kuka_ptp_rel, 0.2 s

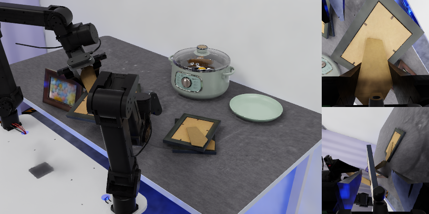R joints 32 74 11 56 -30 69, 229 -60 143, 47 88 -11, 22 -24 -95, 61. L joints -54 83 79 -69 -9 76, 203 77 179, 30 -14 -94, -74 59 -32, 48. Camera -496 -897 772, 63 59 -50, 68 -73 1

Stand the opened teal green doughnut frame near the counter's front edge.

R: PTP_REL {A1 -0.13, A2 0.08, A3 0.16, A4 0.21, A5 -0.28, A6 0.05}
R: GRIP(62.1)
L: PTP_REL {A1 0.08, A2 0.21, A3 0.03, A4 -0.10, A5 0.19, A6 -0.11}
L: GRIP(5.6)
